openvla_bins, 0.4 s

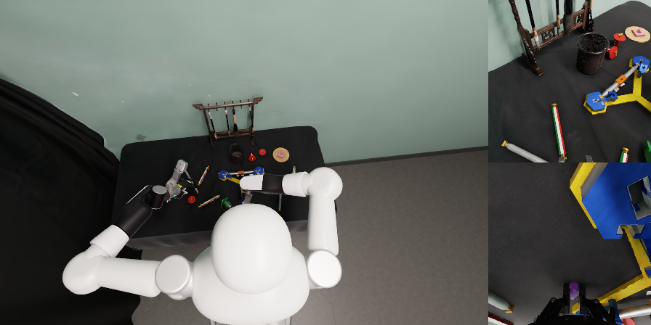R 83 128 1327, 19 10 98, -89 -40 22, 11. L -265 99 1210, 41 -20 89, 83 48 -27, 27. Camera 1267, -2 -44 -90

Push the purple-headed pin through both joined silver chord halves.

122 110 98 118 116 146 0 125 128 136 123 116 106 103
